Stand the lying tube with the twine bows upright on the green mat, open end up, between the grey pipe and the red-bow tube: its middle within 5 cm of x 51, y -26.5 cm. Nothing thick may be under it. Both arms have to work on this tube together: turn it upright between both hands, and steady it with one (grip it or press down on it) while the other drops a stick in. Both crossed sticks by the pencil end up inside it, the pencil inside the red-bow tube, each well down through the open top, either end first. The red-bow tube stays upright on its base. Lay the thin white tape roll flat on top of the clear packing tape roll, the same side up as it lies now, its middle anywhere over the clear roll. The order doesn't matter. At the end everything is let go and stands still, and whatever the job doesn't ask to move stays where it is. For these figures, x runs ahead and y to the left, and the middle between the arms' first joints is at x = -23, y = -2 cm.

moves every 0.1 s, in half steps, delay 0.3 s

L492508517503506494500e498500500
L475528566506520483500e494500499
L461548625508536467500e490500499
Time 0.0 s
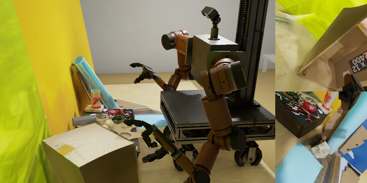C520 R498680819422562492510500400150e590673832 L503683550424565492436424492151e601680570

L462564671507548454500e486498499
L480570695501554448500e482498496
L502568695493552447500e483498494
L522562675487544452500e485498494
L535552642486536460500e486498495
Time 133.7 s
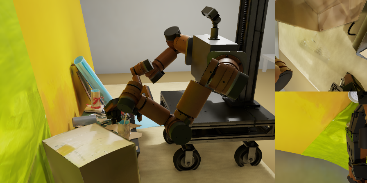C520 R485671651417481447446503584000e520646782 L492681622554580474421559519151e547660569

R500514498
R500512498
R500512498e494492499
R500510498e492492501
R498510500
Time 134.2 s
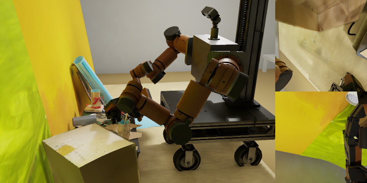C520 R485675650417481447446503584000e522647781 L492681622554580474421559519151e547660569

R500508500
R500508500
R500508498
R500506498
R500506500
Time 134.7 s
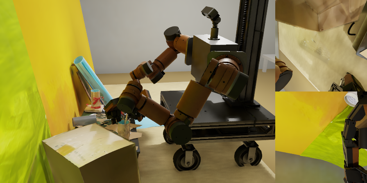C520 R485678650417481447446503584000e521646781 L492681622554580474421559519151e547660569

R500506500
R500506500
R500504500
R500504500e492492501
R500506498e492492501
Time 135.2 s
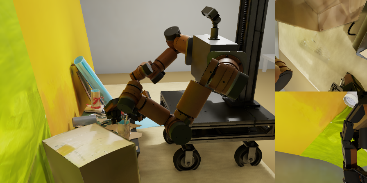C520 R485679650417481447446503584000e522646781 L492681622554580474421559519151e547660569

R500506500
R500504500
R500504500
R500506500
R500506500
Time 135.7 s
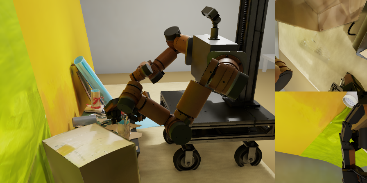C520 R485680650417481447446503584000e521645781 L492681622554580474421559519151e547660569

hold
hold
hold
hold
R500500500500500498530
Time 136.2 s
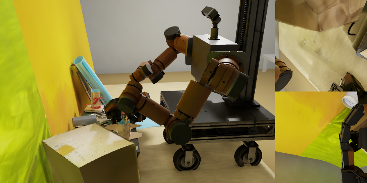C520 R485681650417481447446503584000e521645780 L492681622554580474421559519151e547660569

R500500500500500500530
R500500500500500500514
hold
hold
hold
hold
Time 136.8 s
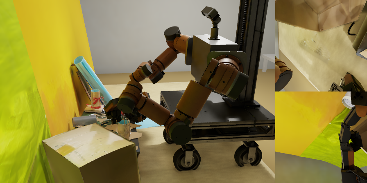C520 R485681650417481447446503584031e521645780 L492681622554580474421559519151e547660569

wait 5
R503474508
R506450517
R509426533
R511412547
R507412549
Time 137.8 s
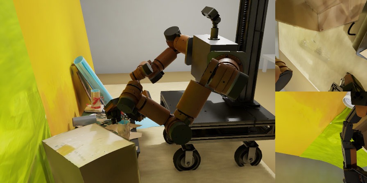C520 R486678651417482447446504584031e520645783 L492682622554580474421559519151e547660569

R503416547
R499452526e494502517
R499488506e506510501
R502500500
hold
